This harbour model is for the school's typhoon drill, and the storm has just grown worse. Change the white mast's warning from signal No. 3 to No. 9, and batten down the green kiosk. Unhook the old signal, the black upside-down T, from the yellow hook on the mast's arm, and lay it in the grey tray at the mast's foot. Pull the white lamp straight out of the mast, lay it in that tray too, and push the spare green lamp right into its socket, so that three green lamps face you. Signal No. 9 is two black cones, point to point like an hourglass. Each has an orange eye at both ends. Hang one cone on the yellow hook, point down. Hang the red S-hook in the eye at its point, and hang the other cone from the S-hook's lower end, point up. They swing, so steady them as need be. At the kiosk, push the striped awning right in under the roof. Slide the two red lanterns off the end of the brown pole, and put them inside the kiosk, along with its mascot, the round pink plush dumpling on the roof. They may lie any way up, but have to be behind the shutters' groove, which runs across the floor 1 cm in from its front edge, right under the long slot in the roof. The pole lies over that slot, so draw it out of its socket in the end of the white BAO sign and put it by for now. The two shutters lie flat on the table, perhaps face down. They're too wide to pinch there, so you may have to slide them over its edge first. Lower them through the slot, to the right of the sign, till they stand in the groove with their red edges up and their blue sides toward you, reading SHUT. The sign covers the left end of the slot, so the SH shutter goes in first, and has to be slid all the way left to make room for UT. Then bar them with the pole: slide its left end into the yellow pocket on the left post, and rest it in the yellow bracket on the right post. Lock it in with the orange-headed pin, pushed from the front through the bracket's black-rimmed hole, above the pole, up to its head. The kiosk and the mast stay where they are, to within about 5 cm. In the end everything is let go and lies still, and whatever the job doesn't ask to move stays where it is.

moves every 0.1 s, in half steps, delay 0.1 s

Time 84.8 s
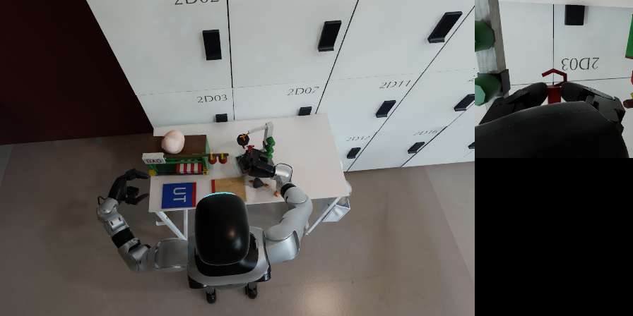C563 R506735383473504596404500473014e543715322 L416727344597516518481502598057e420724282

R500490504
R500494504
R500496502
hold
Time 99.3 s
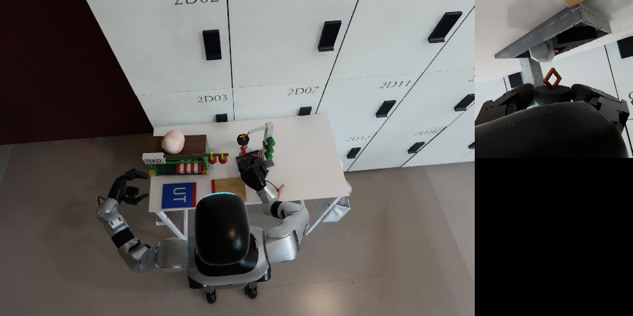C563 R510752379520533592406479528041e540723316 L416727344597516518481502598058e420724281

R484496519514488473490
R491496517512492479490
R491494515509492483490
R489492515507492485490
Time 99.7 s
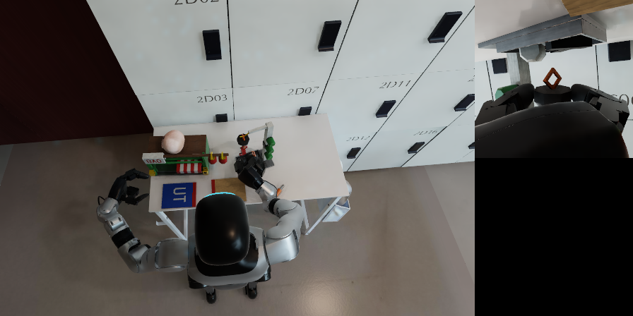C563 R508752381518525595403490521041e536723318 L416727344597516518481502598058e420724281

R489492515507492485490
R489494515507494485490
R493494513505496488490
R499492510502500494490
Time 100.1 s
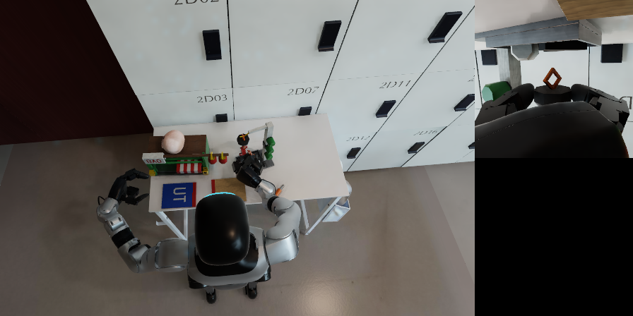C563 R505752382515520597401499515041e534723319 L416727344597516518481502598058e420724281

R501492508
R503492508
R501490508
R503490508
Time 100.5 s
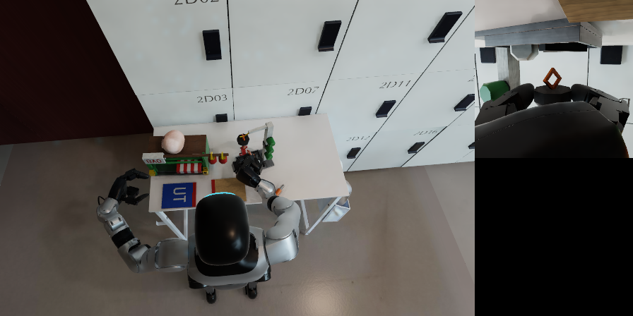C563 R505752383515520597401500515041e534723319 L416727344597516518481502598058e420724281

R503494506
R504498504
R502496502
hold
hold
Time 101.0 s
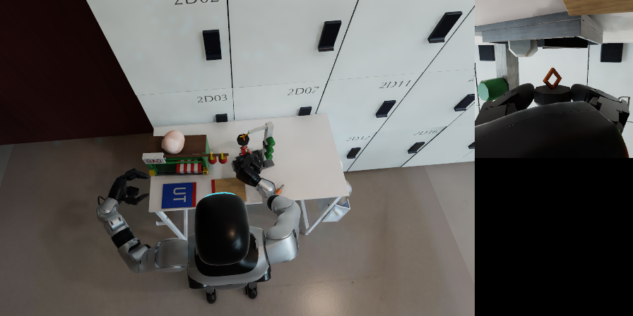C563 R505751383516519597401500516041e534722319 L416727344597516518481502598058e420724281

hold
hold
R496504498
R490506495
R489508493
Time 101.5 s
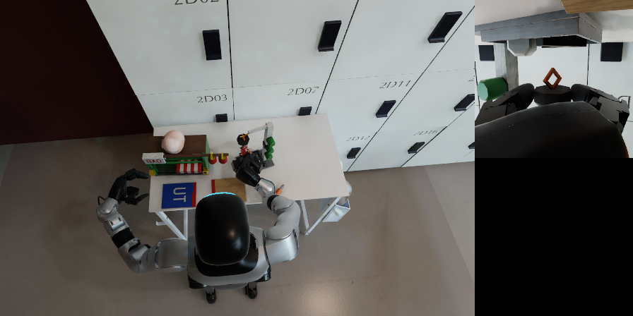C563 R504751383515519597401499515041e533723319 L416727344597516518481502598058e420724281

R491510491
R491512491
R491512491
R489512491
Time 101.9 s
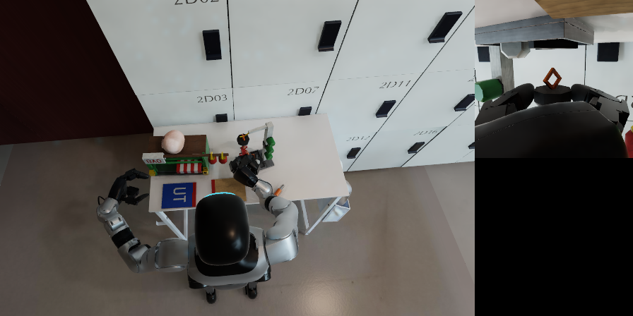C563 R502752382516519597401499516041e532723319 L416727344597516518481502598058e420724281

R489512491
R489512491
R491512491
R491512493
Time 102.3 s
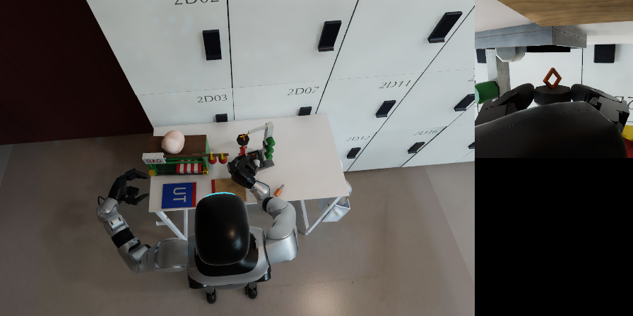C563 R500753382516519597401499516041e530724318 L416727344597516518481502598058e420724281

R493514493
R495512494
R500510496
R502508496
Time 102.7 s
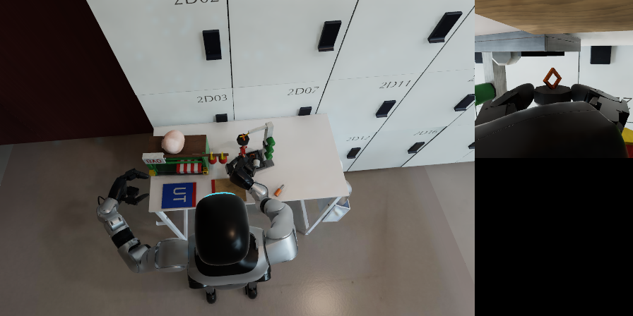C563 R499754381515518597401499516041e528725318 L416727344597516518481502598058e420724281

R502508496
R500508496
R502508496
R502506498
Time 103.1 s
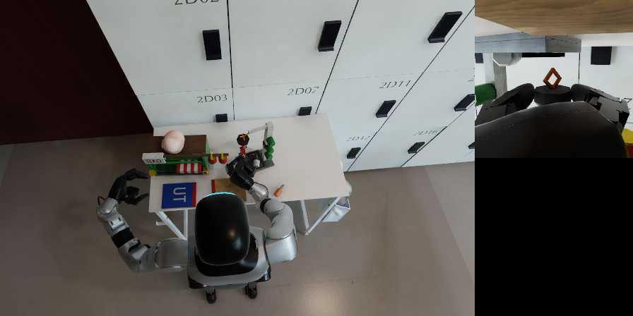C563 R499755381515518597401500516041e528725317 L416727344597516518481502598058e420724281

hold
hold
hold
hold
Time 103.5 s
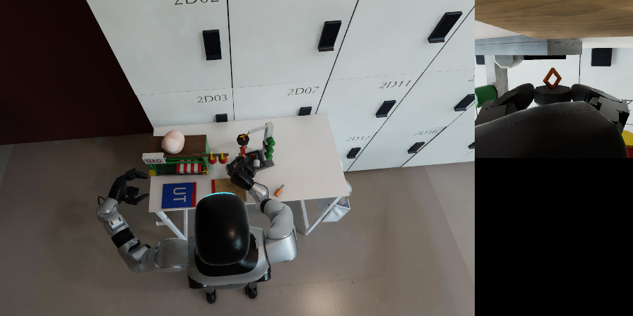C563 R499755381515519597401500516041e528726317 L416727344597516518481502598058e420724281

R498500500500498500526
R498500500500498500526
R495498490500500500522
R492496481500500500514
R481492468500496500510
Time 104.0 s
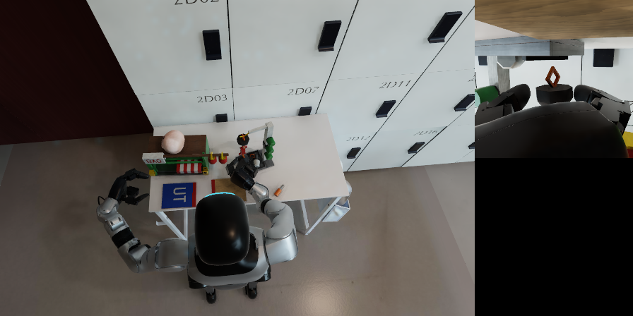C563 R500755380517520597402500518053e529725317 L416727344597516518481502598058e420724281

R475488464502496500508
R474486456502496502506 L512502497500488500460
R472486448504498504506 L522504496502476500460
R491490439503502516505 L535502495508466501460
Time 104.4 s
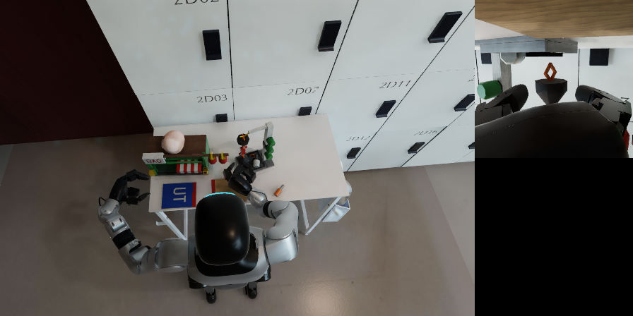C563 R497754373518520596402499518055e533724317 L417728343596516524475503597035e423726279

R511494435504506526505 L540498497510460503468
R541498445503512534505 L542500497512460503480
R558496455505514537505 L542502499512460503492
R552492474504512528505 L530502500510472503500
